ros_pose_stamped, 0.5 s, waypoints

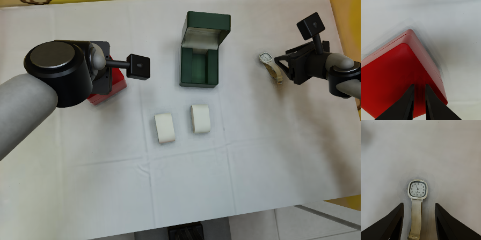R 467 -252 77, 52 23 -82, 42 -91 1, 36. L 436 212 97, 0 0 -100, -100 10 0, 12. Camera 262 121 627, 12 -14 -98, -12 -98 13
right_pose: {position: {x: 0.4672, y: -0.2517, z: 0.0774}, orientation: {x: -0.931, y: -0.207, z: -0.295, w: 0.060}}
right_gripper: {position: 0.0357}
left_pose: {position: {x: 0.4360, y: 0.2124, z: 0.0973}, orientation: {x: -0.672, y: 0.741, z: 0.002, w: 0.001}}
left_gripper: {position: 0.0120}

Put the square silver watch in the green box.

right_pose: {position: {x: 0.4587, y: -0.2525, z: 0.0276}, orientation: {x: -0.932, y: -0.209, z: -0.289, w: 0.065}}
right_gripper: {position: 0.0364}
left_pose: {position: {x: 0.4359, y: 0.2123, z: 0.0971}, orientation: {x: -0.672, y: 0.740, z: 0.001, w: 0.003}}
left_gripper: {position: 0.0117}
